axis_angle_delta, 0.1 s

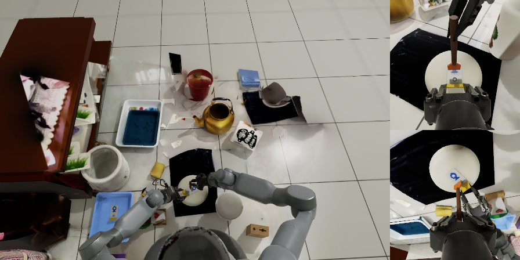R 457 14 188, 17 61 -77, -96 27 0, 12. L 431 52 60, 29 -50 -82, -87 -50 0, 43. Camera 66 -1 1542, 48 -2 -88, -4 -100 0

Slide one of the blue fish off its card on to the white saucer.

right position: -0.4 0.4 -0.2; rotation: 0.26 0.96 0.11 0.3; gripper: 0.0
left position: 0.2 0.1 0.1; rotation: -0.01 -0.42 0.91 0.3; gripper: 3.3
